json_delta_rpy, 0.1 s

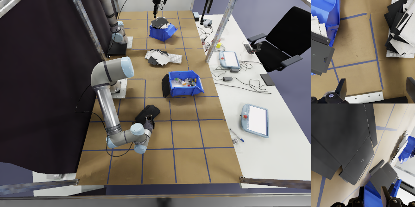R 387 -722 87, 23 89 -40, -34 46 82, 28. L 431 261 369, -9 3 -100, -17 -99 -2, 87. Camera 421 -1131 1018, 0 49 -87, 100 -1 -1

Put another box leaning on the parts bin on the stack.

{"right": {"position": {"x": 21.3, "y": 21.7, "z": -1.0}, "rotation": {"roll": -0.6, "pitch": -3.8, "yaw": 6.6}, "grip": 0.31}}
